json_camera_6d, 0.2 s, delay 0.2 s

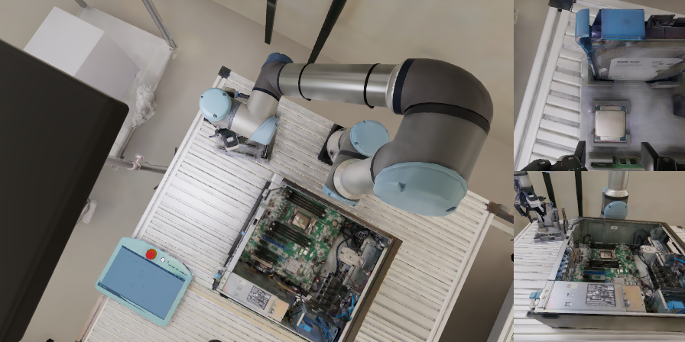R -100 -158 943, 0 1 100, 97 23 0, 58. Camera 1028, 1 -7 -100
{"arm": {"position": [-0.100, -0.158, 0.943], "rotation": [0.234, -0.972, 0.005, 0.972, 0.234, -0.005], "gripper": 0.058}}

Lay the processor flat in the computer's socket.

{"arm": {"position": [-0.098, -0.165, 0.971], "rotation": [0.231, -0.973, 0.001, 0.973, 0.231, -0.006], "gripper": 0.058}}
